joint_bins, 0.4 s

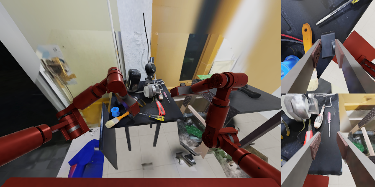R joints 155 -96 -91 -96 1 119 -3, 591 -234 125, 66 11 -74, 16 -99 0, 32. L joints -149 -106 147 -83 -43 110 -24, 493 52 53, 14 -18 -97, -77 -63 0, 25. Torso joints 584. Base. Head 0 37. Camera 107 1 513, 79 0 -61, 0 -100 0

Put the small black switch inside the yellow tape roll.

128 128 128 128 128 128 128 88 96 145 101 136 102 140 177 0 128 128 128 128 128 128
